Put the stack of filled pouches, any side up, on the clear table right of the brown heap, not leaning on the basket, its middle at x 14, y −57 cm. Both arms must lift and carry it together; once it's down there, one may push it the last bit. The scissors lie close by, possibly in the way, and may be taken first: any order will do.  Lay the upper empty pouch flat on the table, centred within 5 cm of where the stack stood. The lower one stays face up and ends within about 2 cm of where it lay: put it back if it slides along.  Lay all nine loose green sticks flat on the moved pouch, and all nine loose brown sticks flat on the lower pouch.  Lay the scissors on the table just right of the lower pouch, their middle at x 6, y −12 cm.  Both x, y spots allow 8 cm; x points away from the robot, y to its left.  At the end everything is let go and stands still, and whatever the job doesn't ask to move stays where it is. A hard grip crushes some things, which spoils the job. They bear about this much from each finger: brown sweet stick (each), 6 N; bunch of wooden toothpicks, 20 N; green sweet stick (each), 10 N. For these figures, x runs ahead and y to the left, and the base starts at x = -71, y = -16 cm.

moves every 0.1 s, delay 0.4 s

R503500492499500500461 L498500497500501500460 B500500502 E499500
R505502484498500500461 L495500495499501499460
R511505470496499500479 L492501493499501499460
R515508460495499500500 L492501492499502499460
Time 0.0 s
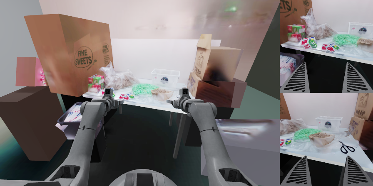C526 R570609440504542591600500496119e554593284 L455611443503543590600498497119e439593286 E500527

R519509450494499500500 L489502487498503498460
R519511444493498500500 L484502484497504497460
R518510450494498500500 L480502480497505497474
R515509458495499500500 L477502477497505497494
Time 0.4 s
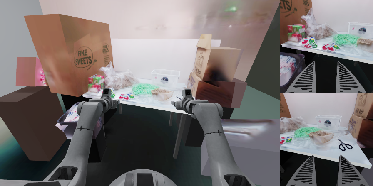C526 R574610430504546589600500496078e556595279 L452611441505543590600497495042e437593284 E500527

R511507464495499500500 L475503475496505497500
R510507467495499500500 L475503475496506497500
R510506468496499499500 L475502475496506497500
R510506468496499499500 L475502475496506497500
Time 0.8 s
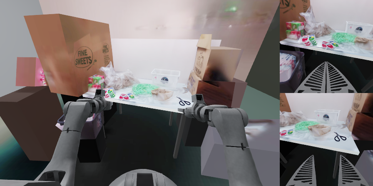C526 R581612410502552585600500498078e562599269 L445611434513546588599492489000e428593280 E500527

R513507466494499500500 L475502475496506497500
R517507464493499499500e565491479 L474503475496506497500
R521507457493499498500e559489474 L474504475496505497500
R524508451493499498500e551488467 L474504475496505497500
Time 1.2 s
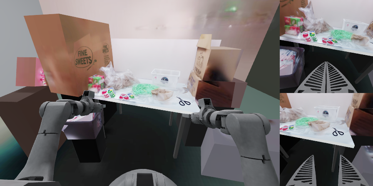C526 R584614398500555583600500500078e571600262 L435611424523550584597486481000e417590275 E500527

R523508448493499497500e542487462 L475504474496506497500
R521509449493499498500 L474503475496506497500e470477483
R521510445493499499500 L473502476497506497500
R520513439492498499500 L471502475497505498500
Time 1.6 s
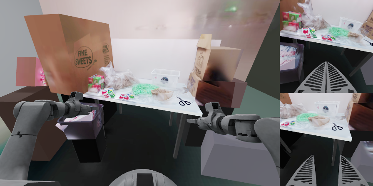C526 R589615384499561579600501501078e588598252 L426612415533552579595480474000e406584269 E500527

R519514436491497499500 L474502475496505498500
R518515436491497499500e523470441 L475502476496506497500
R517515436491498499500e519465438 L477500480497505497500
R516514436491498500500 L478500483498504498500
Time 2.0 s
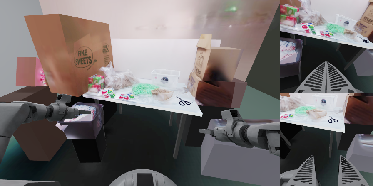C526 R599617363499567574600499502078e600592235 L416613405542554573591474467000e395576264 E500527

R514513442492498501500 L485499487499503499500
R516512449493499500500e504460448 L488499490499502499500
R511510462495499500500e505461458 L493499492
R508509471496499499500 L493499494499501499500e492486497
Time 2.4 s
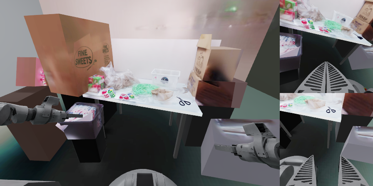C526 R606620339497575566600499505078e607580214 L407613396549556567587469462000e389569261 E500527

R504504485 L497499496e494488498
R502502495e502491494 L495501498
Re503494498
hold
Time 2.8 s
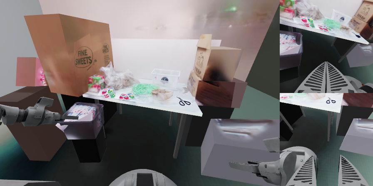C526 R611623324496579561600500507078e608568199 L404613393552555565585466460000e387565259 E500527

hold
hold
B505500501
B510500501
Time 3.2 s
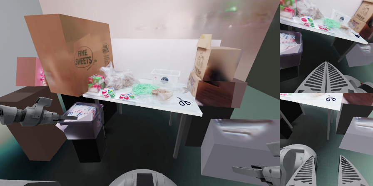C526 R612623322497580561600499507078e608565196 L403613393551556565586467461000e386563259 E500527

B514500502
B518500502
B520500502
B521501502
B522501502
